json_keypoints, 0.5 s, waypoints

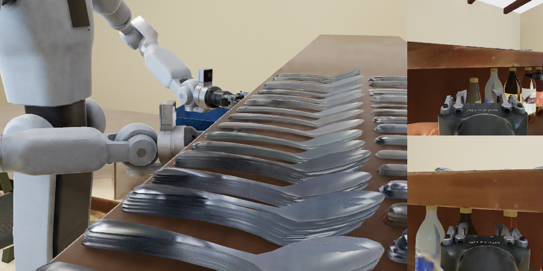R 609 -108 240, 98 20 8, 20 -98 1, 52. L 498 231 230, 85 -52 7, -52 -85 0, 51. Camera 698 -879 494, -29 91 -31, 95 31 0
{"right": {"points": [492.2, -132.6, 230.8, 602.0, -73.1, 239.5, 616.6, -143.1, 240.3]}, "left": {"points": [395.6, 293.4, 221.2, 479.2, 200.6, 229.9, 516.4, 261.6, 230.1]}}

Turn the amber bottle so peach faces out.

{"right": {"points": [493.7, -5.4, 230.5, 618.7, -6.6, 238.9, 597.3, -75.3, 239.1]}, "left": {"points": [395.7, 293.5, 221.3, 479.1, 200.6, 230.1, 516.5, 261.8, 230.1]}}
